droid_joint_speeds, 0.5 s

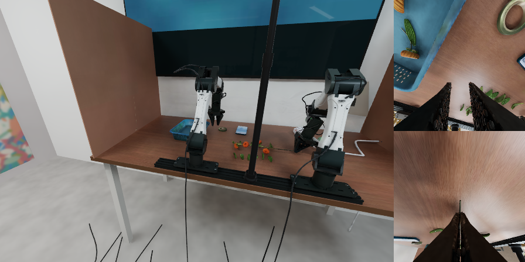R joints -9 109 63 -50 -18 74, 302 -245 21, -4 31 -95, -99 -12 1, 1. L joints -3 120 100 -73 1 -35, 389 230 103, -4 -1 -100, 53 -85 -1, 33. Camera -597 77 459, 89 25 -38, 27 -96 0

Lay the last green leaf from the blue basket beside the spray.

[0.00, 0.00, 0.00, 0.00, 0.00, 0.00, 1.00, 0.53, 0.27, 0.28, 0.01, 0.00, 0.50, 0.63]
